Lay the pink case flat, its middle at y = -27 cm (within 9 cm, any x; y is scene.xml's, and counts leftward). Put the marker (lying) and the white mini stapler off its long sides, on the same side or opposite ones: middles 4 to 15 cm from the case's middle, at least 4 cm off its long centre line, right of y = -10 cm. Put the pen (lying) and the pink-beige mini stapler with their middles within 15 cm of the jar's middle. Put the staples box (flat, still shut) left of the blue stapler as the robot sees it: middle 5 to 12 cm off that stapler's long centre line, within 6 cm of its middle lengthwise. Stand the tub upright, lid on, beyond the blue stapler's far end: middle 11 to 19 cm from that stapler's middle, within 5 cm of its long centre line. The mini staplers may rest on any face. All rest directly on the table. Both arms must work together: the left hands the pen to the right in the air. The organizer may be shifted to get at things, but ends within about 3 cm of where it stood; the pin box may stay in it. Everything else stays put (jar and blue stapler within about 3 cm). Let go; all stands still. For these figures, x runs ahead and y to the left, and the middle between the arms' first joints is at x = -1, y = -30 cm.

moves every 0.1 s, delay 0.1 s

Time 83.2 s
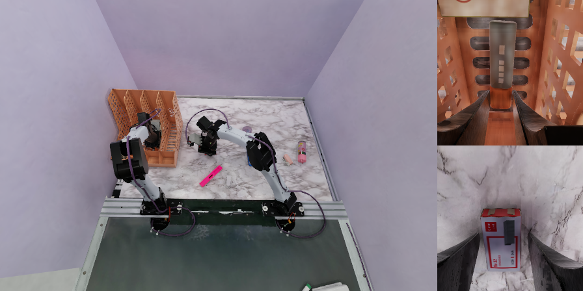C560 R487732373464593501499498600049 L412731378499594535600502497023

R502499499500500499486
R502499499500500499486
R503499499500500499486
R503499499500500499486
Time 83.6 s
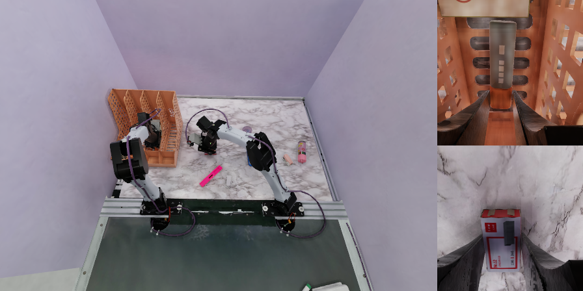C560 R487732373464593501499498600036 L412731378499594535600502497023

R502499499500500499493
R503499499500500499493
R503499499500500499493
R503499499
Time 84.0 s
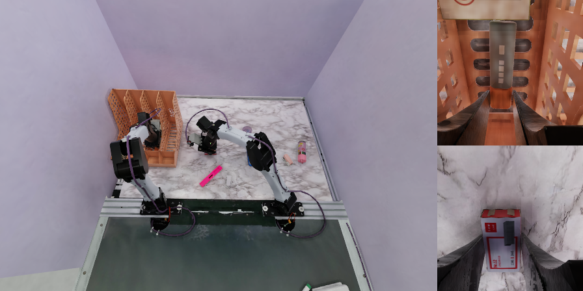C560 R487732373464593501499498600036 L412731378499594534600502497023

R504493499
R505486499
R518480497 L500496499
R532474496 L500492499
R546474494 L500486499
R553474496 L500480498
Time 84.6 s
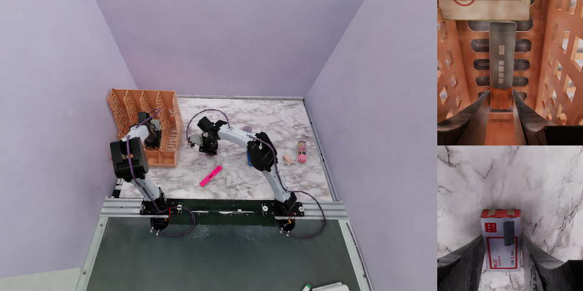C560 R491732371466594499499500600036 L412731378500594534600501497023

R550474503503500502490 L500475499
R546476505505499504490 L500468500
R542479505505498505490 L500463501503500501490
R539481504505497505490 L499459500504500501490
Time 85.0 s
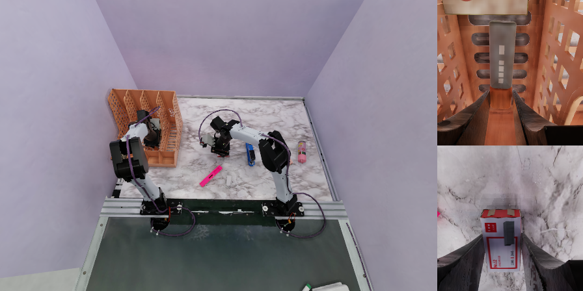C560 R508730368469595497502503600036 L412727378500595531600501497023

R538487505506496505490 L500451499505500501490
R538492505506496505490 L500444498505500501490
R527493505506496504490 L501451498505500501490
R515494507505496504490 L500453495506500501490
